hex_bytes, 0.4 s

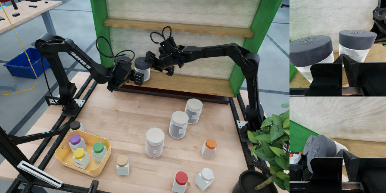R 45 518 834, -59 60 54, 78 60 19, 0. L -56 526 807, 42 21 88, 90 3 -43, 0. Camera 717, 1 66 75, 100 -1 0

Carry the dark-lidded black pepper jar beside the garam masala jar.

7DE82D81880C8017FFFFF7D27FE80A7FD8037FAFFF
